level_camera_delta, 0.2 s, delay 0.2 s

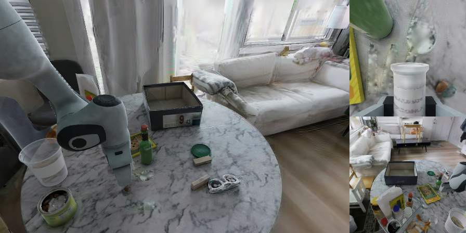R -171 515 424, 0 100 3, 41 3 -91, 28. Camera 568, 2 56 83, 100 -3 0

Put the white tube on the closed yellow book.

R488505557496501500495
